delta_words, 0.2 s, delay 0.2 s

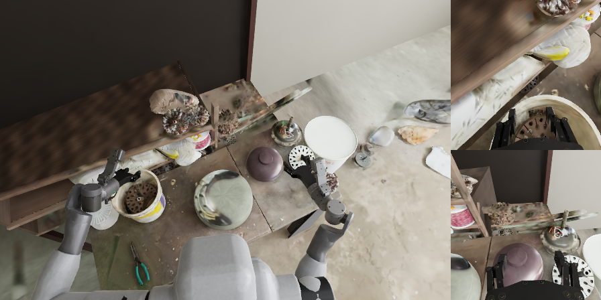R 256 934 471, -35 25 90, 93 -1 37, 72. L -404 966 445, 17 71 69, 97 0 -24, 45. Camera 1210, -2 87 49, 100 2 0

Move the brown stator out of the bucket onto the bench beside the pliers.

L right 6 near 63 tipnear 8 cw 1 tipleft 2 open 1
